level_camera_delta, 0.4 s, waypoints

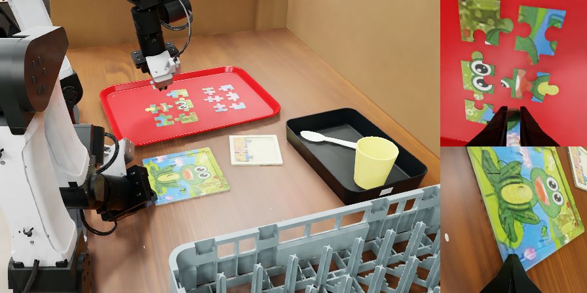R -127 552 621, 49 62 62, 82 -57 -8, 0. L -141 494 959, 12 99 8, -92 14 -37, 12. Camera 570, 0 58 82, 100 0 0

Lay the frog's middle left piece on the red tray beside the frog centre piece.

R498506496498499501500 L492518546503507503495
